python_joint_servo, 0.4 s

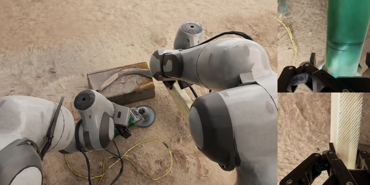R joints 4 18 -10 -123 7 143 -25, 582 -302 114, 5 3 -100, -25 97 1, 31. L joints -6 24 -25 -136 -17 173 60, 477 -56 47, 13 -30 -94, 94 35 2, 86. Camera 59 -30 963, 52 -12 -85, -22 -98 0
right.servo_j([0.069, 0.321, -0.166, -2.142, 0.131, 2.499, -0.430])
right.gripper.move(0.031)
left.servo_j([-0.105, 0.427, -0.430, -2.374, -0.301, 3.021, 1.047])
left.gripper.move(0.086)

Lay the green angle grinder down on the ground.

right.servo_j([0.068, 0.339, -0.163, -2.140, 0.134, 2.514, -0.432])
right.gripper.move(0.000)
left.servo_j([-0.110, 0.449, -0.424, -2.366, -0.296, 3.035, 1.049])
left.gripper.move(0.047)
